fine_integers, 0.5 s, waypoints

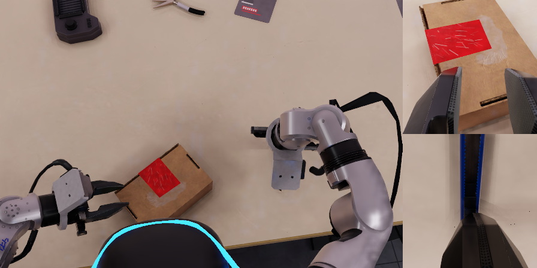R 323 -207 24, 20 -1 -98, 15 99 2, 0. L 234 92 99, 21 -88 -43, -97 -23 1, 29. Camera 31 -32 791, 40 -3 -92, -11 -99 -1
32307,-20698,2358,2223,29265,75,0,23446,9226,9894,17361,-13592,10882,2909

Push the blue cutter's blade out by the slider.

31762,-20686,2985,2236,29706,-76,1300,23382,9189,9851,17358,-13514,10850,2981
